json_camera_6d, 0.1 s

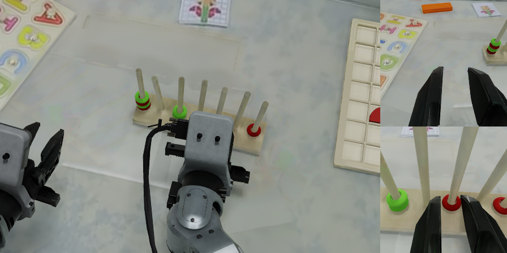R 35 -4 739, 18 -69 71, 98 18 -8, 17. L -168 9 665, 29 -67 69, 95 30 -11, 25. Camera 711, 0 -35 -94
{"right": {"position": [0.035, -0.004, 0.739], "rotation": [0.074, -0.706, -0.705, 0.981, 0.180, -0.078], "gripper": 0.017}, "left": {"position": [-0.168, 0.009, 0.665], "rotation": [0.132, -0.683, -0.719, 0.949, 0.297, -0.108], "gripper": 0.025}}

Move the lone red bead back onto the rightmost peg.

{"right": {"position": [0.035, -0.006, 0.733], "rotation": [0.073, -0.706, -0.704, 0.981, 0.179, -0.077], "gripper": 0.010}, "left": {"position": [-0.168, 0.009, 0.664], "rotation": [0.132, -0.683, -0.718, 0.949, 0.297, -0.108], "gripper": 0.024}}
